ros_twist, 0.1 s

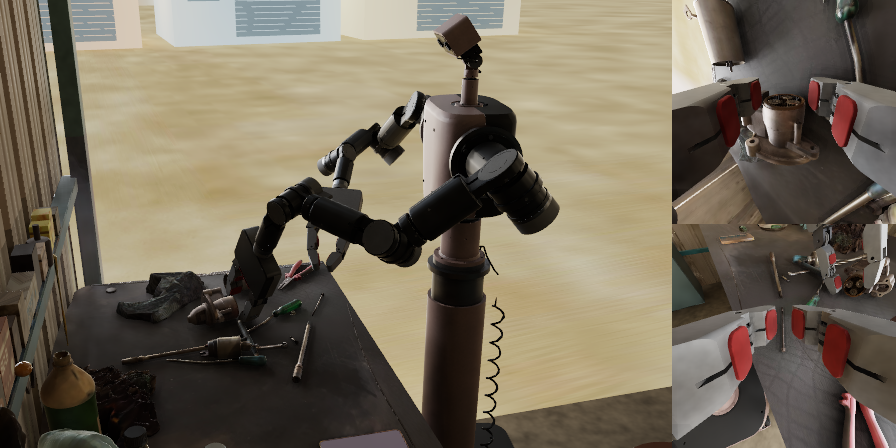R 358 -69 90, 25 79 -56, 96 -30 0, 25. L 579 35 36, 26 -55 -79, -35 71 -61, 67. Base. Camera 469 1687 856, -8 -94 -34, -100 8 0

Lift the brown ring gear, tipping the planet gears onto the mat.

right_twist: {linear: {x: 0.000, y: 0.000, z: 0.000}, angular: {x: 0.00, y: 0.00, z: 0.00}}
right_gripper: {position: 0.032}
left_twist: {linear: {x: 0.000, y: 0.000, z: 0.000}, angular: {x: 0.00, y: 0.00, z: 0.00}}
left_gripper: {position: 0.067}
cmd_vel: {linear: {x: 0.000, y: 0.000}, angular: {z: 0.00}}
